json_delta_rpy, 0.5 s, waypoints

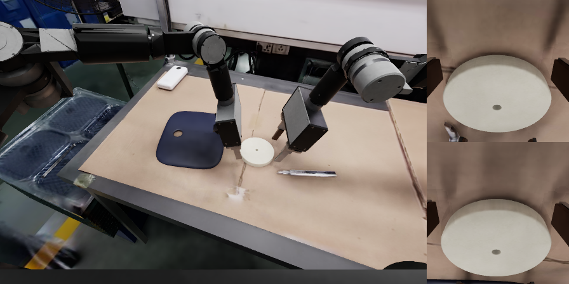R 504 -183 34, 2 25 -97, -100 9 0, 74. L 513 -70 34, -3 -26 -97, 100 -8 0, 74. Base. Head 0 50. Camera 134 1 499, 64 0 -77, 0 -100 -1

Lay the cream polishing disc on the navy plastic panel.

{"right": {"position": {"x": -1.0, "y": 0.3, "z": -15.4}, "rotation": {"roll": 0.0, "pitch": 0.1, "yaw": -0.2}}, "left": {"position": {"x": -0.6, "y": 0.4, "z": -16.3}}, "head": {"pan": 0.0, "tilt": -0.1}}
